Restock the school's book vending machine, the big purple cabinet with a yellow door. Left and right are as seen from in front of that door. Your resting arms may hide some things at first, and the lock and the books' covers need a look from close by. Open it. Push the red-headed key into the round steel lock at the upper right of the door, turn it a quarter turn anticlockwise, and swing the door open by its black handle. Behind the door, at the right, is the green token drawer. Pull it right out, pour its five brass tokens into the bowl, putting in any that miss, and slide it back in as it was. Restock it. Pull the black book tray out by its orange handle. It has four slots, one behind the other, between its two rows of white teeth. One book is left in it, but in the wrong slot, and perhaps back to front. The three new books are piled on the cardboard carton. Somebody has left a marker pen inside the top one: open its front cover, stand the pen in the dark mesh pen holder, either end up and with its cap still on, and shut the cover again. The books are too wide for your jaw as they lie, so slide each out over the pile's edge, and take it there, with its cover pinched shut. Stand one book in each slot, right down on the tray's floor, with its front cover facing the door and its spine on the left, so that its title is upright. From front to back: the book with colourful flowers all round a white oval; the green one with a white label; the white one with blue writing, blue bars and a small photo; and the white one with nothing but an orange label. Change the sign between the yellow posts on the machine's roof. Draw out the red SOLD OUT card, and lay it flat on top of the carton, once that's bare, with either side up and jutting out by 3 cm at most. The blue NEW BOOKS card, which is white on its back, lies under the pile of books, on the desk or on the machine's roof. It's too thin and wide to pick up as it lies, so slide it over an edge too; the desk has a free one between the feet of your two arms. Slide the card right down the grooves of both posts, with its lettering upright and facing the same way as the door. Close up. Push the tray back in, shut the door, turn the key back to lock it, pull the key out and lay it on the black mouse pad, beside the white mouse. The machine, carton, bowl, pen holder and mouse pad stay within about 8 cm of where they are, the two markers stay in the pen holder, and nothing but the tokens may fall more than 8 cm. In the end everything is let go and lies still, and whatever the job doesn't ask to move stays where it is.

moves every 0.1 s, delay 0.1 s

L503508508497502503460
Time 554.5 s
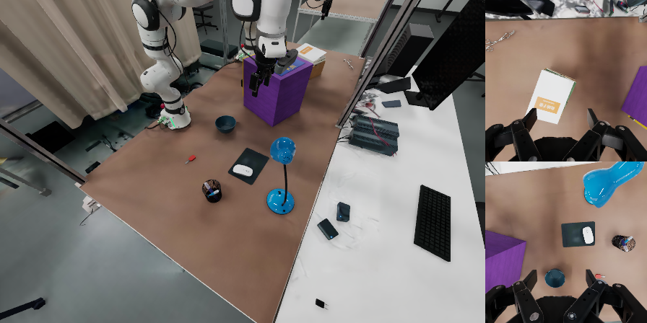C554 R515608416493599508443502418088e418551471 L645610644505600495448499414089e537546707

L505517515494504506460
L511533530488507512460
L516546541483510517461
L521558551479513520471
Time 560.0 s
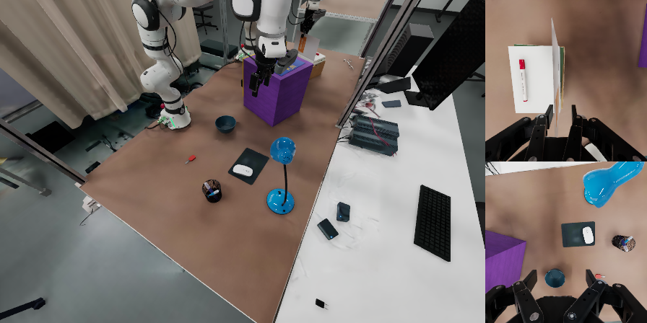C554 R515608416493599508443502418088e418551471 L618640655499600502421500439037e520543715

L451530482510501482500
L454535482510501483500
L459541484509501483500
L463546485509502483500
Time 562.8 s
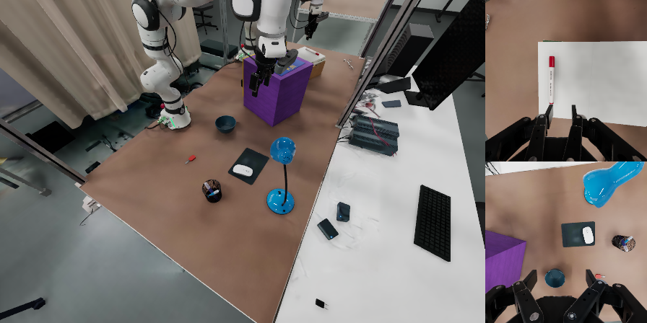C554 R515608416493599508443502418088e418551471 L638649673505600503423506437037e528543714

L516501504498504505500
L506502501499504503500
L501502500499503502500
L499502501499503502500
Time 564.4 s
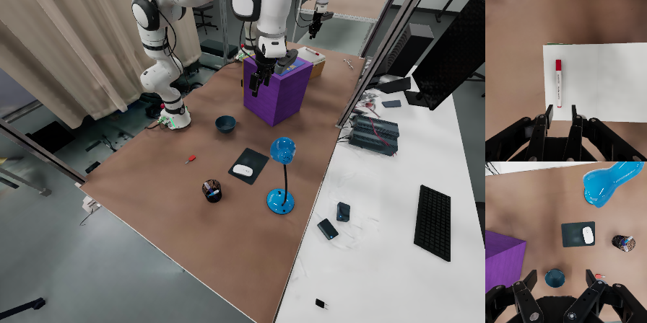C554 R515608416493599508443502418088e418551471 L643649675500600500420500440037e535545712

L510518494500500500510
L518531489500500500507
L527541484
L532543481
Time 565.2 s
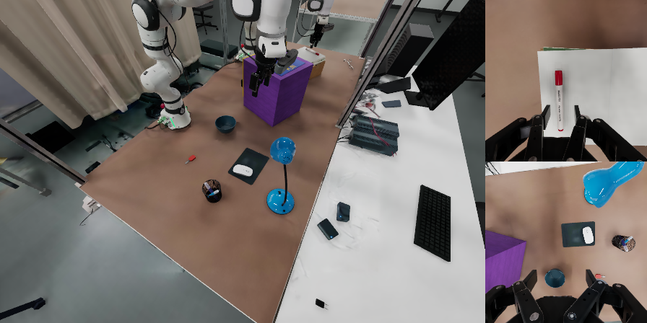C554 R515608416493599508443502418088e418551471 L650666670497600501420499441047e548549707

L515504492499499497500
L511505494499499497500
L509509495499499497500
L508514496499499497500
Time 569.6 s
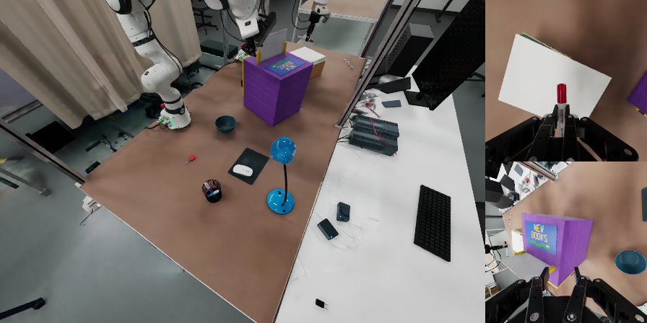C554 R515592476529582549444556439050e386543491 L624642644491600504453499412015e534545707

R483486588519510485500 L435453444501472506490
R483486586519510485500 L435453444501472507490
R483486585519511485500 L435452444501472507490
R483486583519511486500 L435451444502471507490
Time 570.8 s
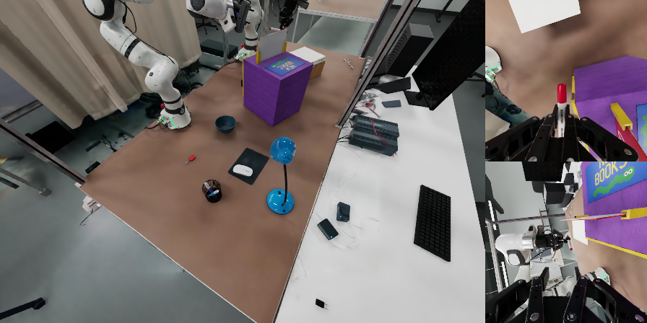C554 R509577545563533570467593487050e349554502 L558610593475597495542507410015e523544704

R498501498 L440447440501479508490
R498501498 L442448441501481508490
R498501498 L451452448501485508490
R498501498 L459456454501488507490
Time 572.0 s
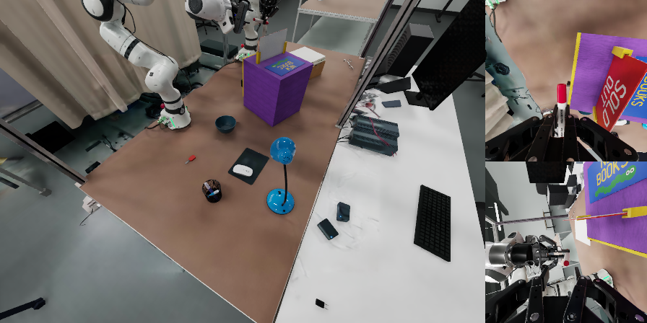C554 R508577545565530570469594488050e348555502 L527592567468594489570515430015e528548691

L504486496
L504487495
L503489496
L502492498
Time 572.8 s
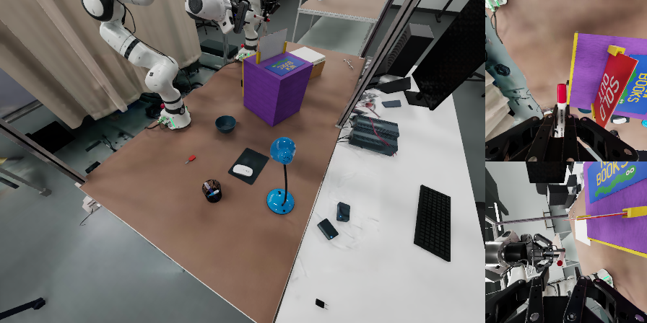C554 R508577545565530570469594488050e348555502 L528588566468594489569515429015e530549688

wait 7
R505500505
R510502509
R515503514
R519503516
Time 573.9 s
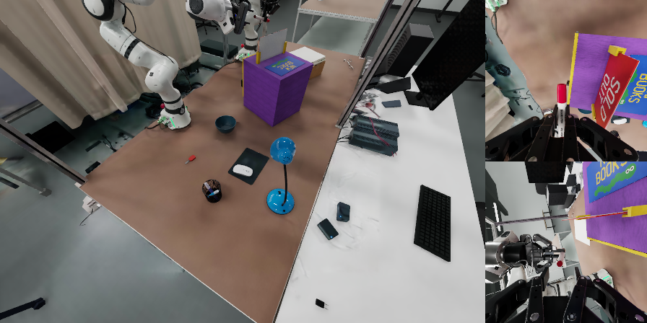C554 R509578547565531570468594489050e349554502 L528588566468594489569515429015e529549688

R521503516
R522503515
R522502515
R521502514
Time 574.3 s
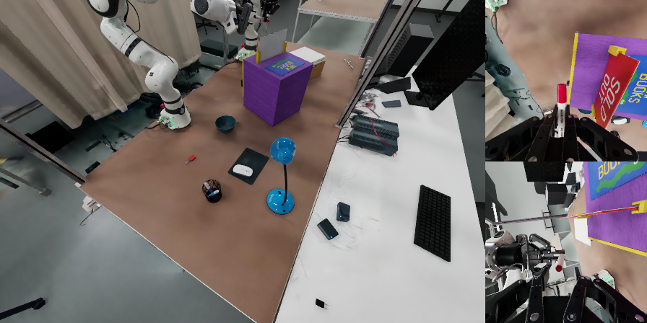C554 R513579551565531570468594489050e353552502 L528588566468594489569515429015e529549688

R518501512
R516500509
R512499505
R509497501
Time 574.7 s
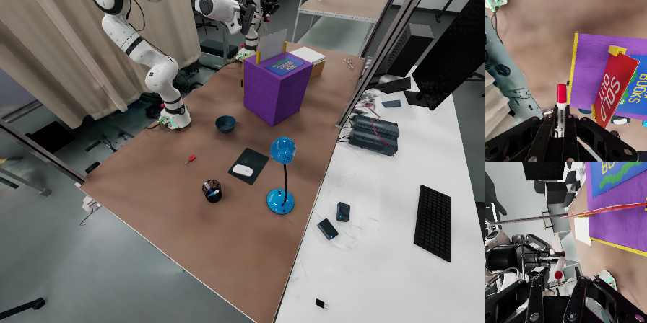C554 R517581555564531570467594489050e359550502 L528588566468594489569515429015e529549689

R506497499500501499460
R505496499500501499460
R504496499500501499460
R503497499500501499462
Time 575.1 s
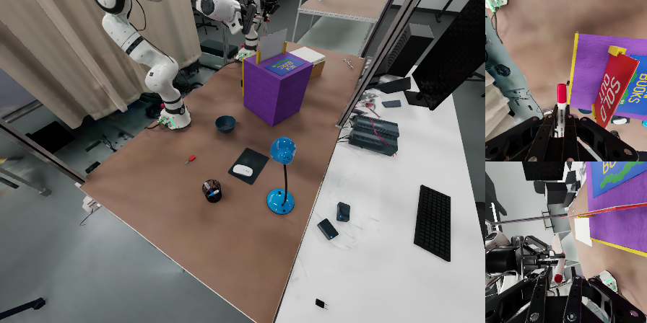C554 R518581556565531570467594489032e360549502 L528588566468594489569515429015e529549689

R503498499499500499472
R503499498499500499482
R502499499499500499485
R501499499500500499485
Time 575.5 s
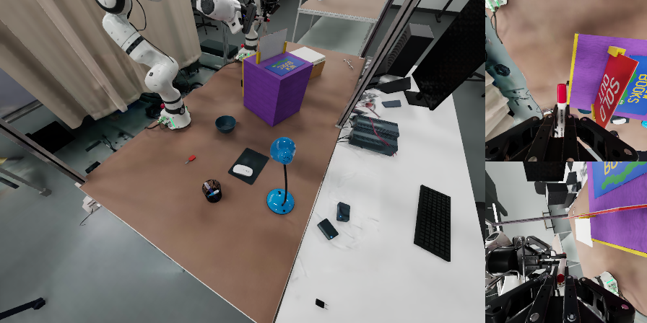C554 R519581555565531569468594489015e360549502 L528588566468594489569515429015e529549689

R501499499500500500485
R500499500
hold
L499500500500500500522
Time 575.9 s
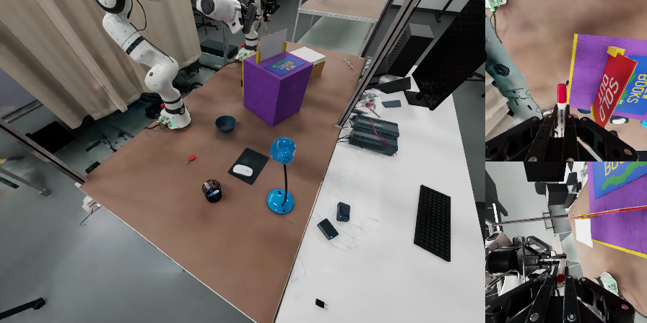C554 R519581555565531569468594489015e361549503 L529588566468594488569514429015e529549689

L499500500500500500522
L499500500500500500522
L499500500500500500512
R499502501 L503487501
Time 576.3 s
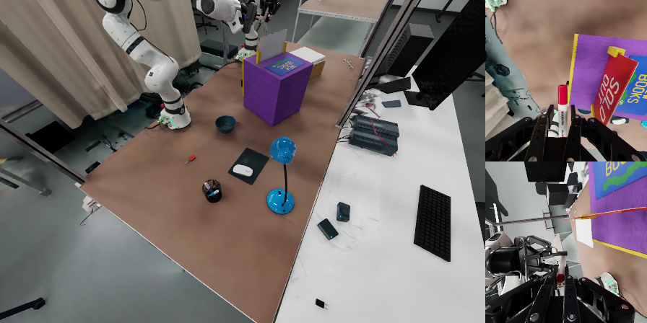C554 R519580555566530569468594489015e361549503 L528588566468594489569515429034e529549689

R499502500 L508475503
R490498491 L513460505
R481494482 L519450509500501500500
R467491466498498502490 L524455511500504499500
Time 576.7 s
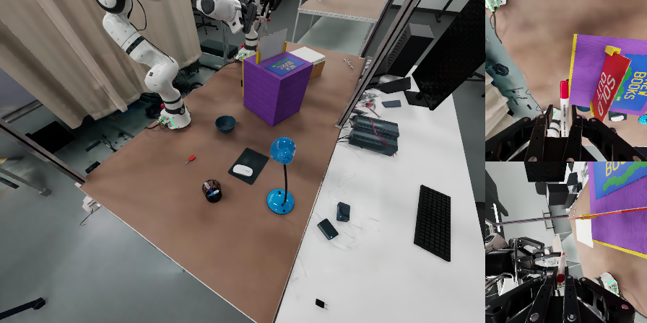C554 R520580555566530569468594489015e360549502 L529582567469594487569513429037e529549689

R452491453495497505490 L528465510500507498500
R440503439492495509490 L535489517501514496500
R434515431489494513490 L541508525501519495500
R435532425486495516490 L547531539503525494500
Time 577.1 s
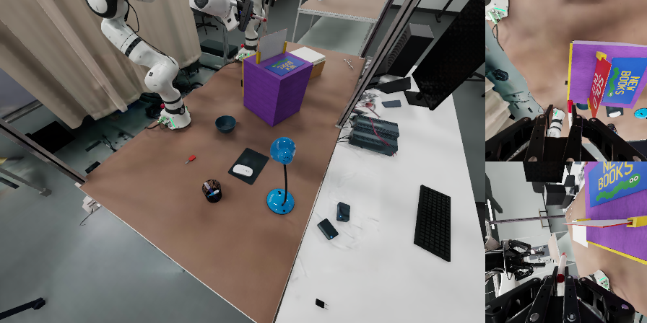C554 R511576542562537569466592482015e353553502 L536572572472595487564508424037e531549689

R439543423485496518490 L550546552506529492500
R446550423484497519490 L547558565509531490500
R451552423484498520490 L542562573512532489500
R457551422484499519490 L536563578514533488500
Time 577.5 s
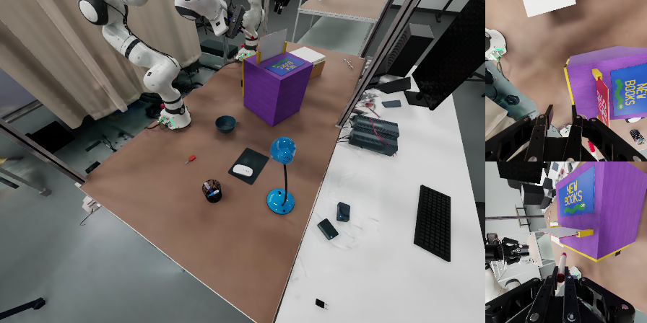C554 R498585521553554565455583467015e345557503 L549583580475597495545507411037e531548692

R461549421484500519490 L533563579516534488500
R465546419484501518490 L531563579518535487500
R469542417483501518490 L530564577518535487500
R473538415483501517490 L528564574519536487500
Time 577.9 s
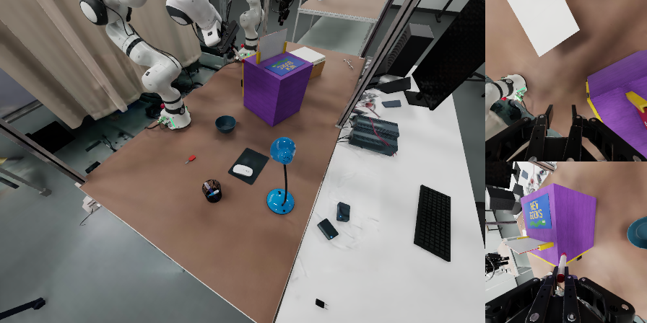C554 R486601493541575551440565454015e348556506 L560604604491598520510521403037e525545700

R475535413484502516490 L527565573520537487500
R477533412485502515490 L524564570521538486500
R477531411486502515490 L521564566522539486500
R477530410487502515490 L519565560522540487500
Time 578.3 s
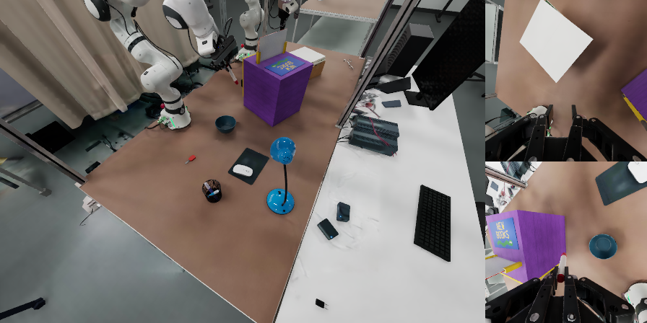C554 R480611467532588535429547447015e356552506 L569624624514591539480542411037e518544706

R479529410487502514490 L519567554522540488500
R481528409488502513490 L519569540520538491500
R483528408488503512490 L519570529518536493500
R484529407489502511490 L518563512513530497500
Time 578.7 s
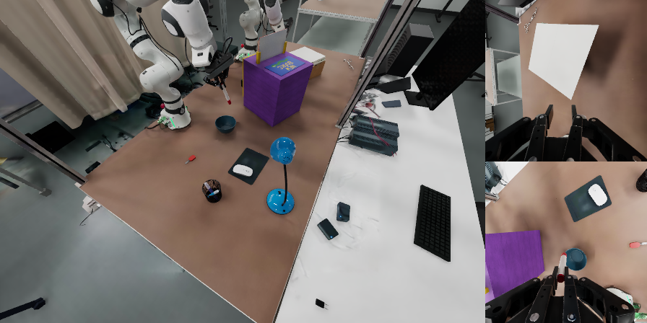C554 R474619444522595523423532445015e365548503 L574643637539579547459561432037e513543710

R484530406490502510490 L516557499510524499500
R485531406491502509490 L512542491506516501500
R485532406492502509490 L509532487504511501500
R485533407493501509490 L506518487502506501500
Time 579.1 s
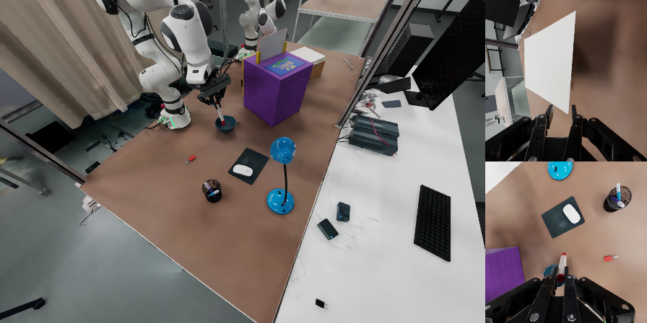C554 R468628414514598511417518447015e378544494 L579662641554572543445569453037e515544707

R485534407494501509490 L505509489501503500500
R485535407494500508490 L505503491
R485536407495500508490 L504500491
R485536409496499508490 L504500492
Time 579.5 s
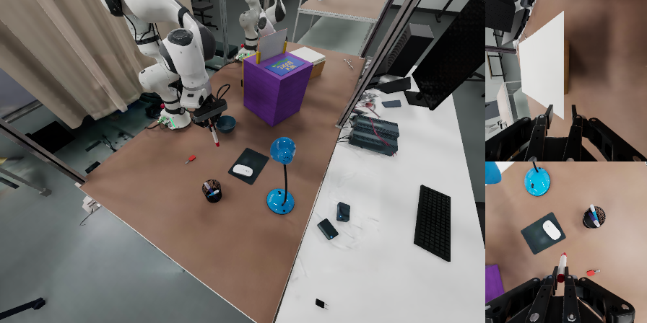C554 R463637388508600505415509449015e390544481 L579666641555572542443569457037e518544705

R486536411496499507490 L504500492
R488533421497498506490 L503500492
R491529430497498506490 L502501493
R495521448498498504490 L502501496
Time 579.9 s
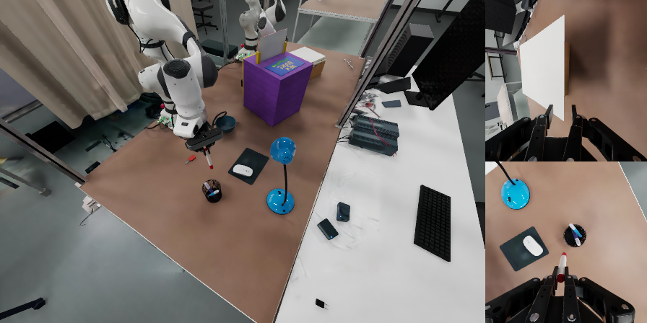C554 R459646366504600502414504450015e401547467 L580665639556572541443570457037e518544704

R498514461499498503490
R501507477
R502502488 L500499502
R503499496 L500498502
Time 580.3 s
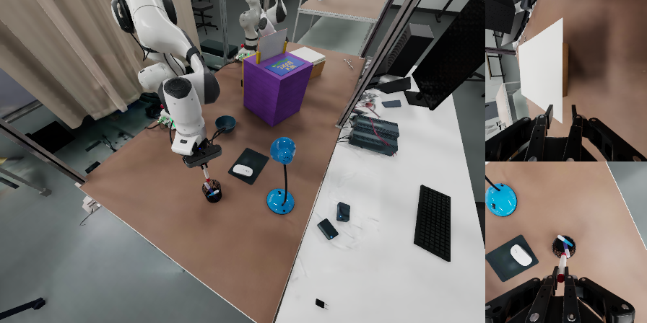C554 R456653352500600500414500449015e408552457 L580666638555572541443569456037e519544703

R502498500 L499498502
R501498502 L499498502
R500500503 L499498502
R500501504 L499498502
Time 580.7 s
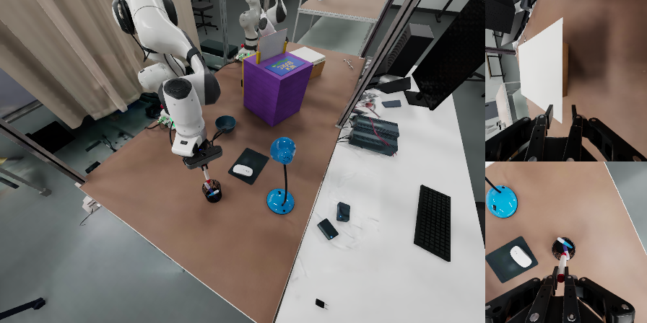C554 R457652351500600500414500448015e409553456 L580666638555572541443569456037e519544703

R501501503 L500498502
R501501502 L500498502
L500498501
hold
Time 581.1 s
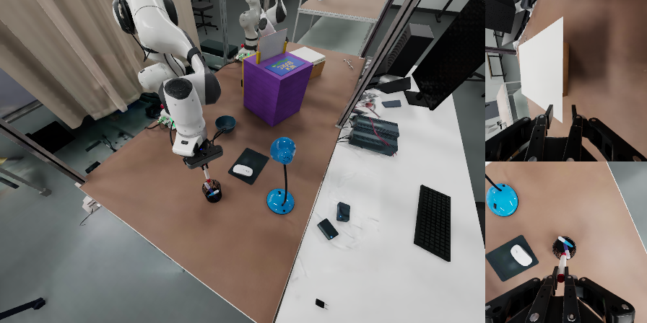C554 R457652351500600501415500448015e409553456 L580666638555572542443569456037e519544703

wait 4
R507503502
R515507503
R519509503
R521510502
R516507499
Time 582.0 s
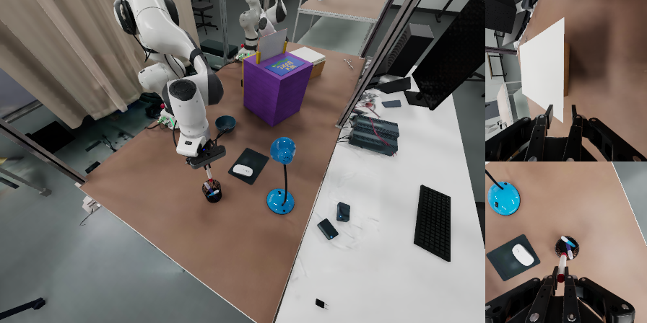C554 R460654353499600502415500447015e410553456 L580666638556572542443570456037e519544703

R511504497
R506512496
R504520496
R504530496498502499490
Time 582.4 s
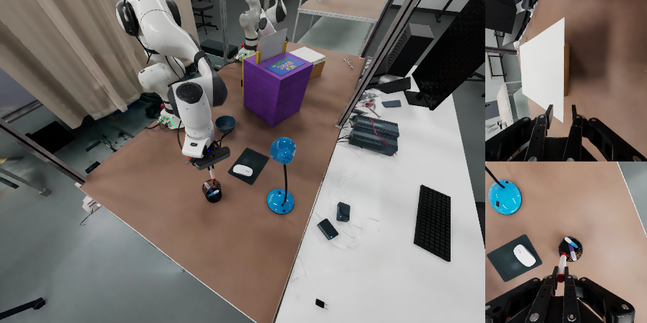C554 R462656353499600502415500447015e412554455 L580666638556572542443570456037e519544703

R503537497498502499490
R502541499
R502541500
R502540501
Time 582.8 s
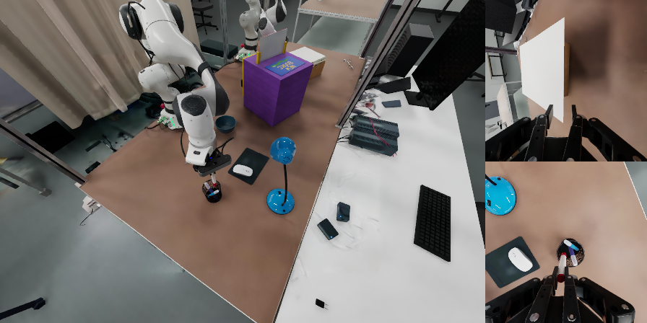C554 R463666352498600502415500448015e415557452 L580666638556572542443570456037e519544703

R502538501
R501536501
R501534501
R501527501
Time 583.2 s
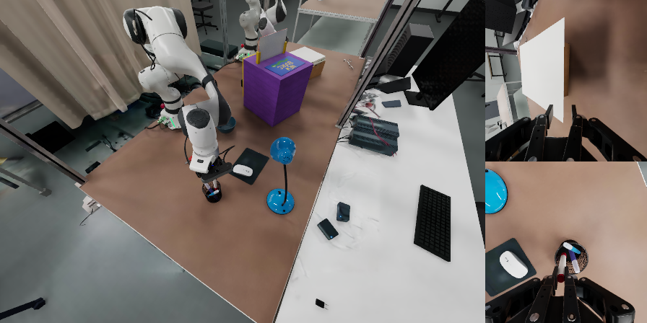C554 R463677352498600502414499448015e418560449 L580666638556572542443570456037e519544703

R501521501
R501515501
R501512501498499498490
R500508501498499497490
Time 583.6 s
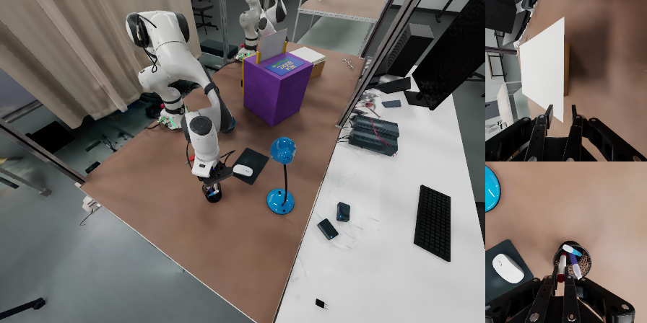C554 R463683352498600502414499449015e419562447 L580666638556572542443570456037e519544703

R500505501499499497490
R500503502
R500502502
R501502502
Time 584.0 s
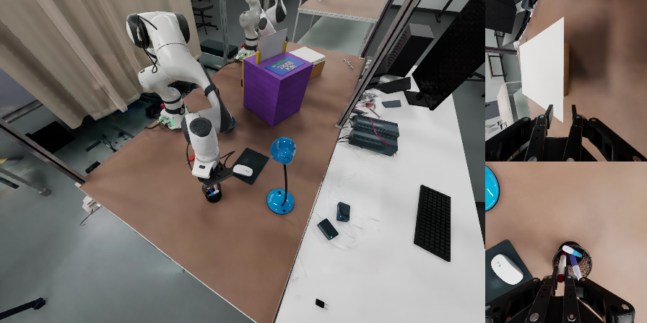C554 R463684352498600502414499449015e420562447 L580666638556572542443570456037e519544703

R501502502
R500502502
R499500502
R499498503
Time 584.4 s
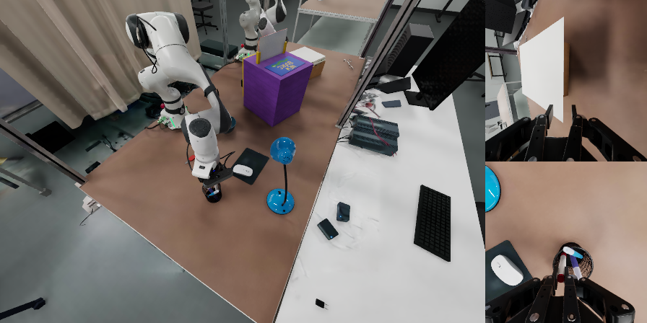C554 R463686352499600501415500448015e419562447 L580666638556572542443570456037e519544703

R500497503
R500496503
R500497502
R499498501
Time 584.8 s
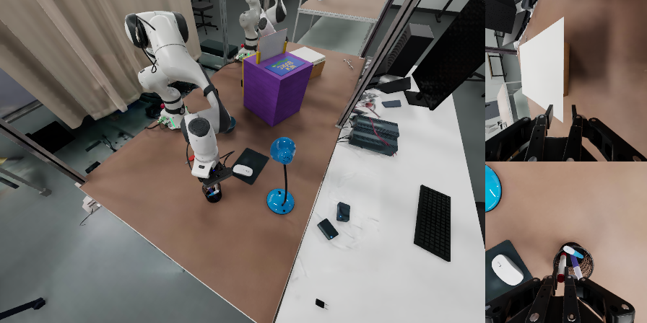C554 R463685352500600501415501448015e419561447 L580666638556572542443570456037e519544703

hold
hold
hold
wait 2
R500501499500500501519 L506507505
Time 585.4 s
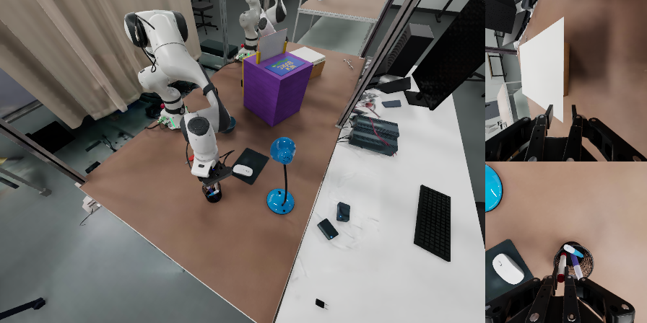C554 R463685353500600501415501448015e418561447 L580666638556572542443570456037e519544703

R500501499500500501519 L513514511
R500501499500500501519 L520521515
R500501499500500501511 L527526517
R500488499 L526527514
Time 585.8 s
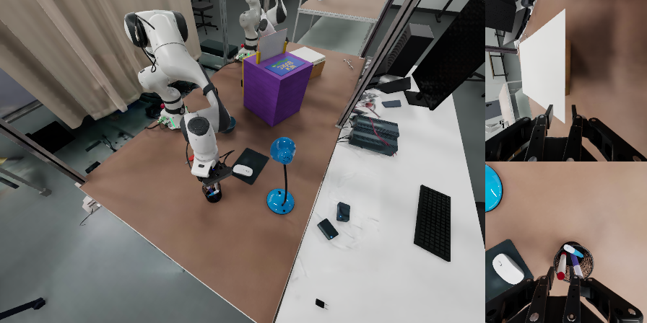C554 R463685353500600501415501448033e418561447 L582668642556571543443571458037e520544703

R500475499 L523527510
R500459499 L515522504
R499446500 L509517498
R496449501500498503521 L506502495495500503500
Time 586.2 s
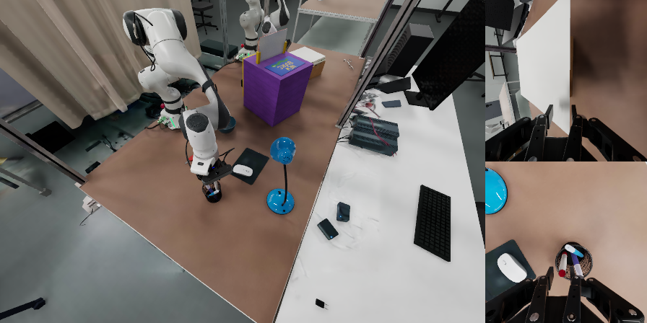C554 R464679352502600501415502448034e417559449 L588672647555571544443571458037e522544703

R494457503500496505521 L506489494494500505500
R486475512499489508518 L512471497490500510500
R480490521499483511509 L518454501486500515500
R469509536499474515500 L528444506483500518500
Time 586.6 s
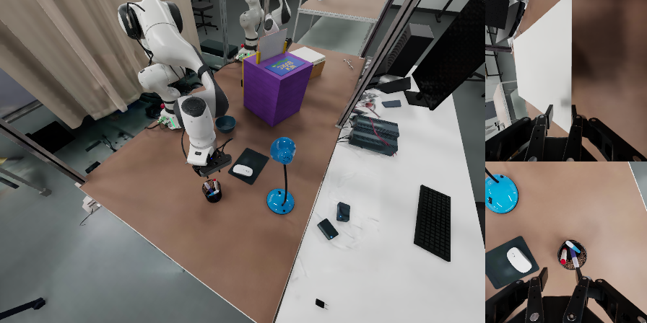C554 R463667353499600500418499443055e413555453 L588670646551576542439565455037e519544706

R459522550500468517500 L535439512481500519500
R453531560500464519500 L541444518480501519500
R451534562499461519500 L543451520480501519500
R453533561499460518500 L548462523481501520500
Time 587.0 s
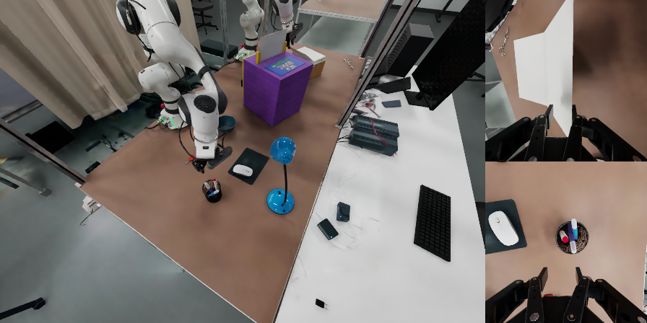C554 R453675366482598498441487420055e411552459 L597652651533590528428544446037e510543719

R456531558499459517500 L552470524482501520500
R460527553500459517500 L556480526483500520500
R463524549500459517500 L559487528484500521500
R467520544500459517500 L561497529485500521500
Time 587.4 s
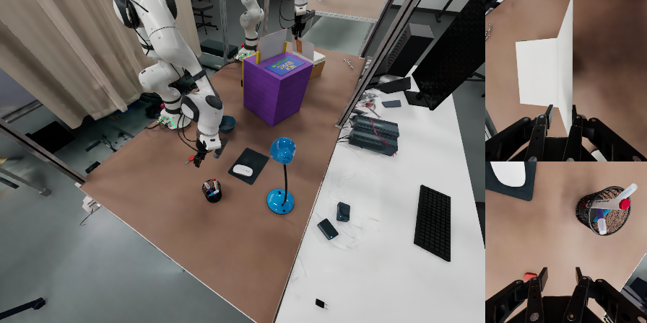C554 R439686382465593488481480404055e407549465 L610642659514599509421517440037e511544726

R470518541501459517500 L564505529487500521500
R472515537501459516500 L565517529488499521500
R474513534502459516500 L565525528488500522500
R476512532502459516500 L564535527488500522500
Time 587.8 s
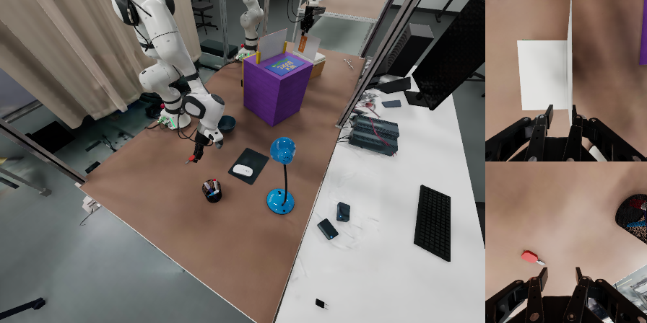C554 R431693394456587475520482404055e405548468 L623640668497600493420493440037e520543723

R477511531502459516500 L564541526488500522500
R479510529502462514500 L560550524489500521500
R480509527502465513500 L557556522489500521500
R485505520501474509500 L549559517490501520500
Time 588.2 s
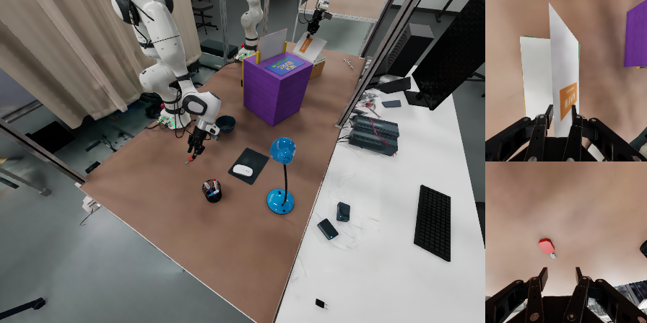C554 R423699404455580460559493420055e404547471 L637649676476595478424468443037e541546712

R491501513501481506500 L542559514490501519500
R498497504499489502500 L533549511493501515500
R503494498499493500500 L526539509495501512500
R505493495498496499500 L519524506497500508500
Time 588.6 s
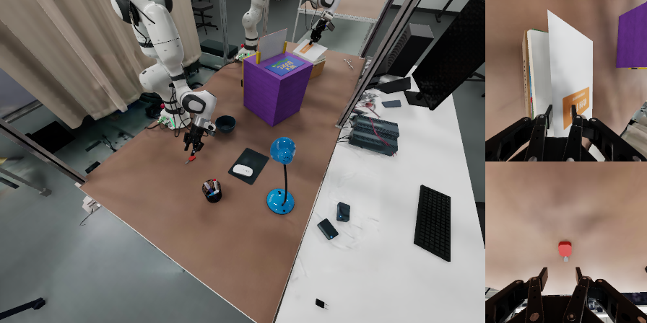C554 R417702411457577453576502435055e403546472 L647665680459585467432447449037e565558705

R506493494498497499500 L514512504499500505500
R506493494498497499500 L514501506499500503500
R506493494498498498500 L515493509
R505494494 L517489512499499503500
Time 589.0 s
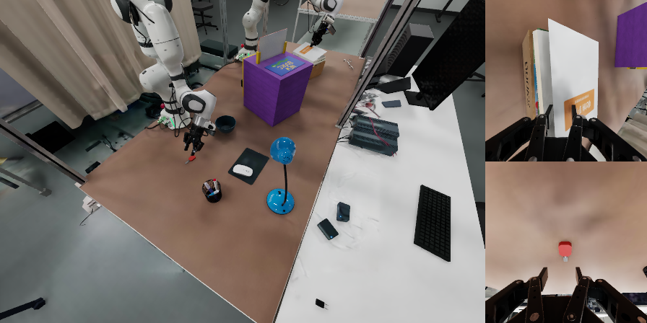C554 R417702411458577452577502436055e402546472 L650668680455582466433443451037e571564704

R503495496 L518488515500499503500
R501497498 L521485518500498503500
L523482519501498503500
R498501500 L522484518501498503500
